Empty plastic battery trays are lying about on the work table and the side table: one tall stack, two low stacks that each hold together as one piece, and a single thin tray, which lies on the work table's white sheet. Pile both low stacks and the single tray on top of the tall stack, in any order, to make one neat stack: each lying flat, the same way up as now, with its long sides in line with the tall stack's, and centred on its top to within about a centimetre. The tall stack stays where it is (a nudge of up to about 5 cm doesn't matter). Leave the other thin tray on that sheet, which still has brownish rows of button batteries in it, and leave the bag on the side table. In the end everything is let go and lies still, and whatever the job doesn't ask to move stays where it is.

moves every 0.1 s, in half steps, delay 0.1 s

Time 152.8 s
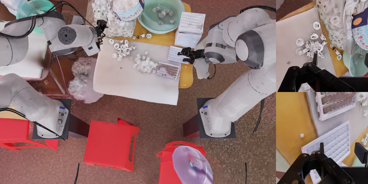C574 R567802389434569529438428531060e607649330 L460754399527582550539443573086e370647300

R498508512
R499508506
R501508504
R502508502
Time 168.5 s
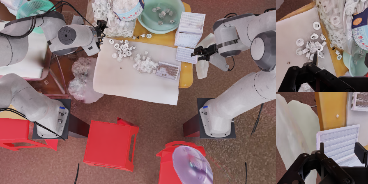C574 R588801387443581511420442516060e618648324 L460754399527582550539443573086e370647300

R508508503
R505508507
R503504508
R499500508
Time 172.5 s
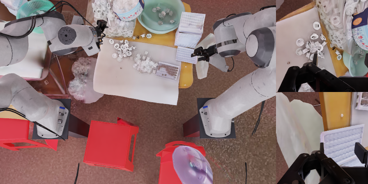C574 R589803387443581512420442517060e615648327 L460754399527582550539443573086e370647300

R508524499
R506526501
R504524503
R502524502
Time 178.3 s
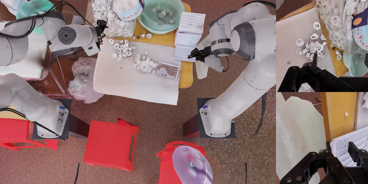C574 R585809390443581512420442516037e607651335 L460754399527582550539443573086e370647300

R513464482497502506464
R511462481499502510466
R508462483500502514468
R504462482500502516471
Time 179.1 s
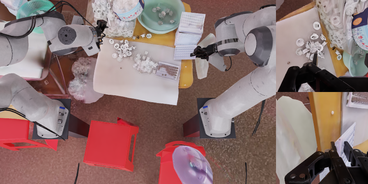C574 R585800390436576514426435514020e615648327 L460754399527582550539443573086e370647300

R488462484501500524481
R486462484501498524483
R488460482501498522485
R493456479501498520487
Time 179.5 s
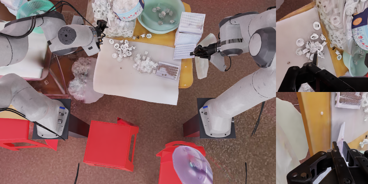C574 R582796390429569515432428514013e618648325 L460754399527582550539443573086e370647300

R500454474502500516488
R502450470500500514490
R502452468500500512491
R502454472498500512493
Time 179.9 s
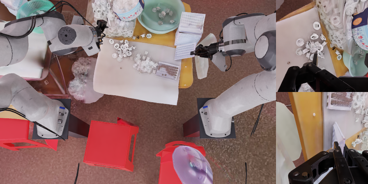C574 R582792389426565515436424512008e622647321 L460754399527582550539443573086e370647300

R501462480499502510493
R500470484499502508493
R500478486499502506493
R502482488
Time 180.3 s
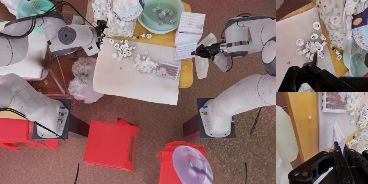C574 R582788387424563516438423512008e626647316 L460754399527582550539443573086e370647300

R502484488
R501486490
R503486490
R503486490
R503486490
R503486490
R503486490
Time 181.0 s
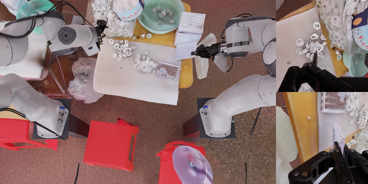C574 R582788387424563515438423512008e626647315 L460754399527582550539443573086e370647300

R501486492
R501488494
R499492496
R498496498
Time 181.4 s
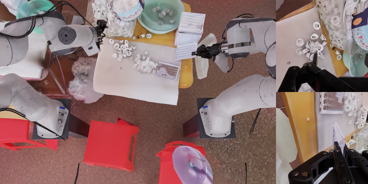C574 R582787386423562516439422513008e628647312 L460754399527582550539443573086e370647300

hold
hold
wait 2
R502490498501500506493
R505476497502500512493
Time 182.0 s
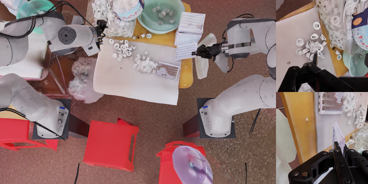C574 R582786386423562516439422513008e629647311 L460754399527582550539443573086e370647300

R506452497505500525493
R505430497507502535493
R506410497510502546493
R508398497511502552493
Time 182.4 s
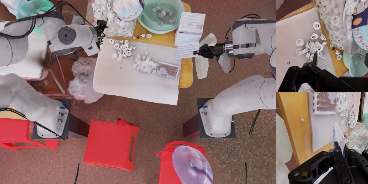C574 R584780385416552517449414511008e632647308 L460754399527582550539443573086e370647300

R510388499513500552493
R514384504514500548493
R518382517516500547493
R521380527516500547493
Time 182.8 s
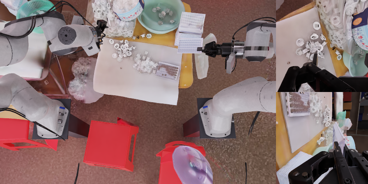C574 R585766384407531519470405509008e635648303 L460754399527582550539443573086e370647300

R527404552513500538493
R535432571510500528493
R536468590506498515493
R531496599505498507493
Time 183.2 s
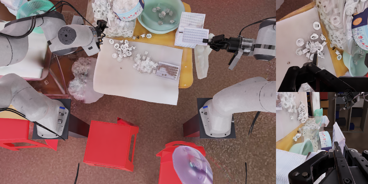C574 R588751389403511522490401504008e636649304 L460754399527582550539443573086e370647300

R527516601
R523528598504496499493
R522532590504496499493
R519532583504496499493
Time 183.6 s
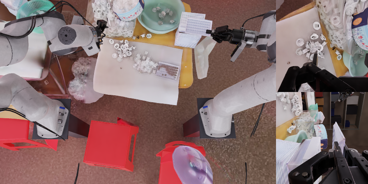C574 R593750402403507523494400504008e628649323 L460754399527582550539443573086e370647300

R511530564504496499493
R506528557506496499493
R503524551506496499493
R502518547506498499493
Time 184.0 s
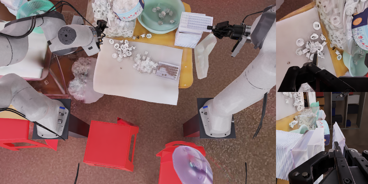C574 R595753408403508522493400505008e621651335 L460754399527582550539443573086e370647300

R502516543506498501493
R503514541508498501493
R503514539508498503493
R501512534508500501493
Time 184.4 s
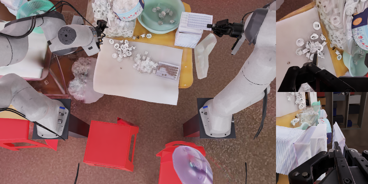C574 R596754411403509521492400505008e619653341 L460754399527582550539443573086e370647300

R499514534508500501493e486524546
R497512534508500503493
R496508532508498503493
R496506528508498503493
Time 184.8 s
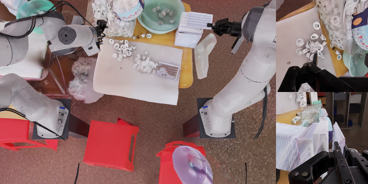C574 R596756413403509521492400505008e618654344 L460754399527582550539443573086e370647300

R497506524508498503493
R495504522508500503493
R495504520508500503493
R493502519508500503493
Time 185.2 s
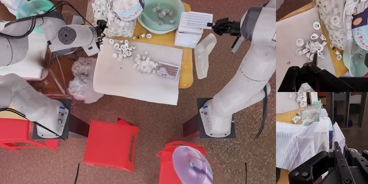C574 R597756414403509521492400505008e617655345 L460754399527582550539443573086e370647300

R493502519508500503493
R493502519508500503493
R493502519508500503493
R493502519508500503493
R496504516506498501493
R497506510
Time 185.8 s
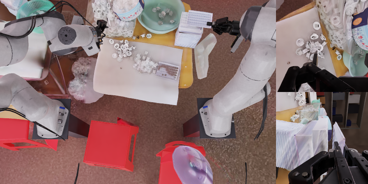C574 R596756415403508521493400503008e617656346 L460754399527582550539443573086e370647300

R499506506
hold
hold
hold
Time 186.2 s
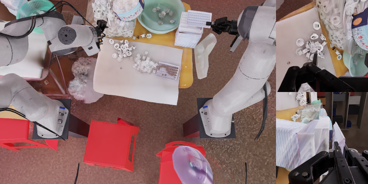C574 R596757416402508520492400503008e616657348 L460754399527582550539443573086e370647300

R502496502
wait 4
R498504498
R499510494
R499514494
R499516494
R499516494
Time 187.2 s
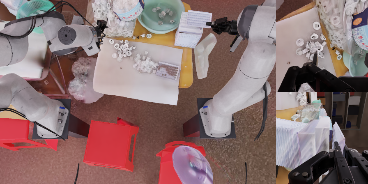C574 R596757416402508520492400502008e616657349 L460754399527582550539443573086e370647300

R499516496
R498510498
R500506498
R500502498500502502526
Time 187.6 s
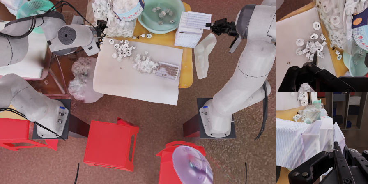C574 R596759416402508520493400502008e615658351 L460754399527582550539443573086e370647300

R500500498500502502526
R500500498500502500524
R500502498500500500514
hold
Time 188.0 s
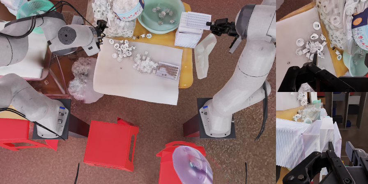C574 R596759416402507521493400502031e615658351 L460754399527582550539443573086e370647300

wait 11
R508500497
R519500495
R536500491
R548500488
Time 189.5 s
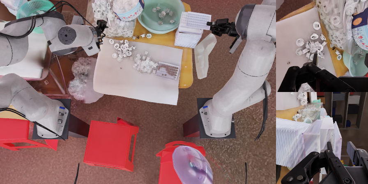C574 R597760416403507521493400502034e616659351 L460754399527582550539443573086e370647300

R550502491
R549502495
R535504507498494498484
R524504517499490496484
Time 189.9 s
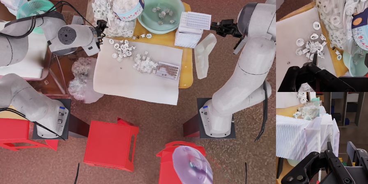C574 R603759415403506523495400502032e618660353 L460754399527582550539443573086e370647300

R513506524499488496470
R504508527499488496480
R493508521496490497483
R486506514496494497490
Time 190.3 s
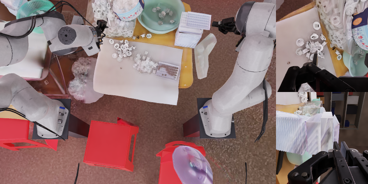C574 R605759418402506520494400500005e617662357 L460754399527582550539443573086e370647300

R483504510
R481500509
R478498511
R476498511
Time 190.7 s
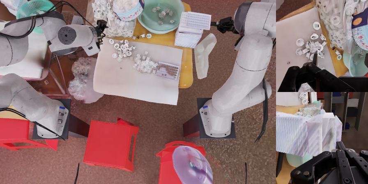C574 R603760419402506518494400500000e617663358 L460754399527582550539443573086e370647300

R474500511
R472500510
R479500509
R479502509494502497500
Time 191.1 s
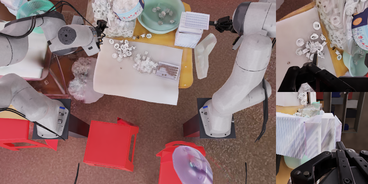C574 R600760420402505517494400499000e616663358 L460754399527582550539443573086e370647300

R479502509494504497500
R481502507494504497500e503484480
R481504507495504495500e503484478
R481502507495504495500
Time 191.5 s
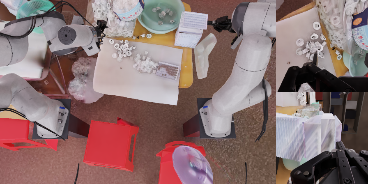C574 R598760420401505516495400499000e615663358 L460754399527582550539443573086e370647300

R487496508494506497500
R491494507494506497500
R495492505494506497500
R495494505494506497500
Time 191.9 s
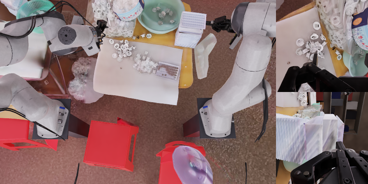C574 R597761420401505515494400500000e615663358 L460754399527582550539443573086e370647300

R495494505494506497500
R495494505494506497500
R495494505496506497500
R495494505496506497500
R495494503496506497500
R497494504496504497500
R498496502
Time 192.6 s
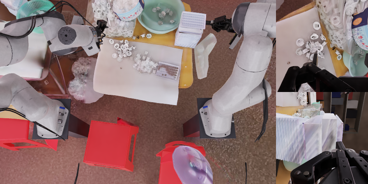C574 R596760421402506516494400500000e615663357 L460754399527582550539443573086e370647300

R498496502
hold
hold
hold
R498498502
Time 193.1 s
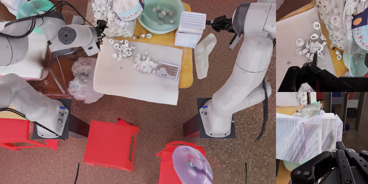C574 R596760421402506517494400501000e615662357 L460754399527582550539443573086e370647300

R496498501
R496498499
hold
hold
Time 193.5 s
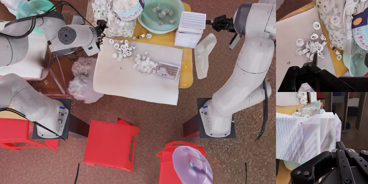C574 R596760421402507518494400502000e615661355 L460754399527582550539443573086e370647300

R498504500
R498504500
R498504500
R510500497
R525498495
R538492503497498490514
R549488511493496481505
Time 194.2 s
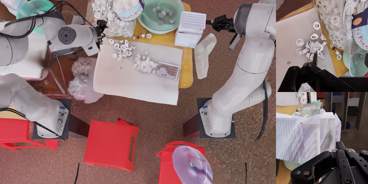C574 R597760421402507518493400502002e616661355 L460754399527582550539443573086e370647300

R543480526488492466510
R531474539484488457500
R516470547483484449514
R507470549481484447508
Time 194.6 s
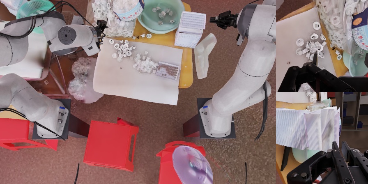C574 R603758425404522517479403508015e616658350 L460754399527582550539443573086e370647300

R501476549481484445514
R502482547479484445508
R498492544479484445514
R496500544479486445508
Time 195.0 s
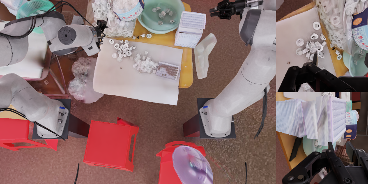C574 R602754433412547508454412515031e615653342 L460754399527582550539443573086e370647300

R493508539479486445512
R489514537477486444506
R485518534478484442511
R483522536478484442507e453518532
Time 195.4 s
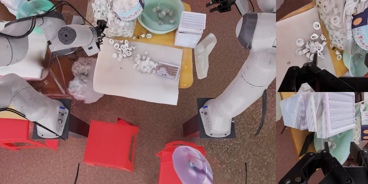C574 R599754438426567498434428520045e612653340 L460754399527582550539443573086e370647300

R481530538478484440512e444526543
R476538539476486438507
R476544539476486438511
R476548539474484438506
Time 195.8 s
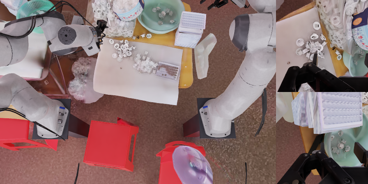C574 R593755443445583488417449522059e606654342 L460754399527582550539443573086e370647300

R479550535474484438511
R484552528474484438506
R484560516475486444506
R483568508476488450500
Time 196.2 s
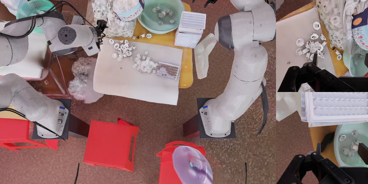C574 R587759447469593479406473521071e596660348 L460754399527582550539443573086e370647300

R487574494479490461500
R494574485480490467500
R504558484483492476500
R509550481485492478500
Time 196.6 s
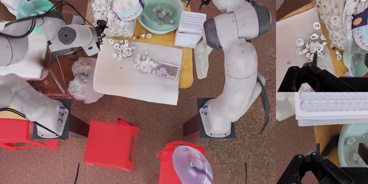C574 R582769447484595472402489519072e588665352 L460754399527582550539443573086e370647300

R511542481487492480500
R509536481488494482500e484520516
R507532479490494485500e488514511
R507528477492494487500
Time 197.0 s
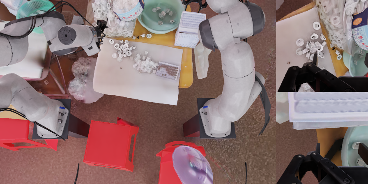C574 R581773445489595469402495518072e585668354 L460754399527582550539443573086e370647300

R511526477493494491500
R515526476493496491500
R516524474495496493500
R512522471495496493500
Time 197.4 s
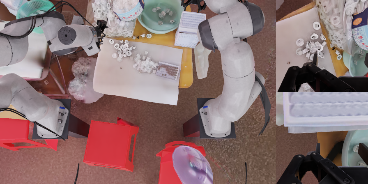C574 R581775444491594468402497518072e585668354 L460754399527582550539443573086e370647300

R510518471495496493500
R510514473495494493500
R511510477495494493500
R513508482495496493500
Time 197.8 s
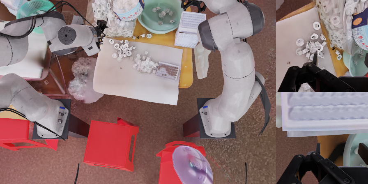C574 R580777443491594468402497518072e585668353 L460754399527582550539443573086e370647300

R512506484495496493500
R512506484495496493500
R512508484495496493500
R512508484495496493500
R514508484495496493500
R514508484495496493500
R512508484495496493500
R510506485495496495500
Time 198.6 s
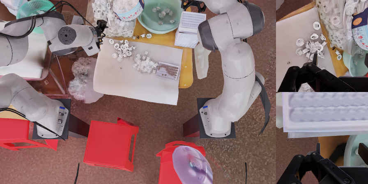C574 R581777442493594467402499518072e585667353 L460754399527582550539443573086e370647300

R506504489
R503502490
R503502490
R503502490
R503502492
R503502492
R503502492
R503502492
R503502492
R503502492
R501500492
